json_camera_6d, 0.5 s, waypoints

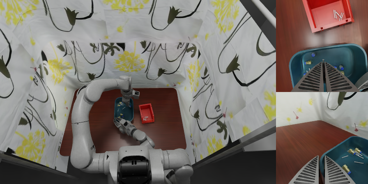R -187 233 1314, -66 -25 71, 64 -68 35, 12. L -85 113 1344, -1 55 83, -11 83 -55, 2. Camera 1289, 1 -55 -83
{"right": {"position": [-0.187, 0.233, 1.314], "rotation": [-0.393, -0.688, -0.610, 0.643, -0.680, 0.353], "gripper": 0.012}, "left": {"position": [-0.085, 0.113, 1.344], "rotation": [0.994, 0.093, -0.052, -0.107, 0.827, -0.552], "gripper": 0.002}}

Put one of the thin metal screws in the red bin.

{"right": {"position": [-0.187, 0.233, 1.314], "rotation": [-0.393, -0.688, -0.610, 0.642, -0.680, 0.353], "gripper": 0.008}, "left": {"position": [0.069, 0.161, 1.318], "rotation": [0.998, 0.061, -0.027, -0.066, 0.832, -0.551], "gripper": 0.000}}
